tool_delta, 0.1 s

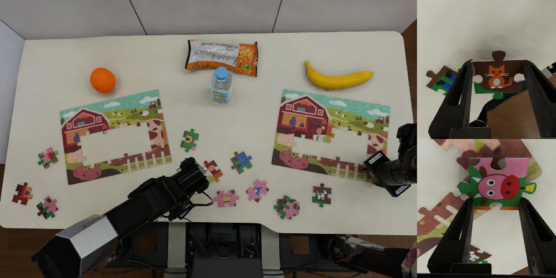R 396 818 53, 0 100 0, 60 0 -80, 44. L -128 805 -4, 0 100 0, 72 0 -69, 49. Camera 849, -5 98 19, 100 5 0

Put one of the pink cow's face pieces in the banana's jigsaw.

R501463497500500515494 L517528503499498501494
